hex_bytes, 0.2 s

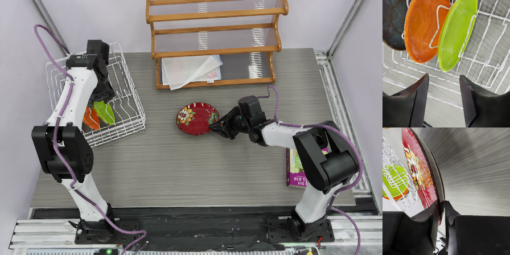R 50 896 508, -58 63 51, 46 77 -44, 6. L -344 783 549, -41 86 30, 79 17 60, 42. Camera 958, -3 87 49, 100 4 0

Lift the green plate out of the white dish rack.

7F97FE7F580C80680AFFF8017F980480B80C7F6894
